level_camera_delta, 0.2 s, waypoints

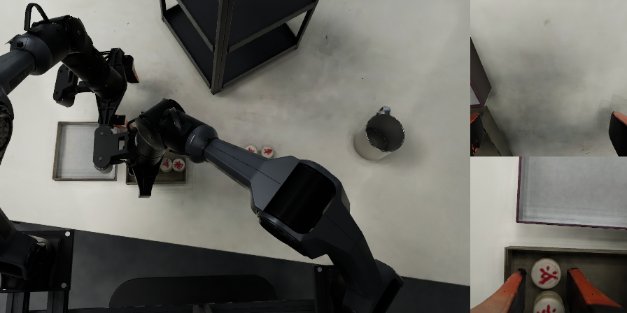R -117 829 217, -27 96 -5, -5 4 100, 35. L -147 828 351, 32 95 -2, 6 0 100, 100. Camera 858, 9 96 28, 100 -9 0

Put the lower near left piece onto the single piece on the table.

R497511502502499502501 L500500500500501501500
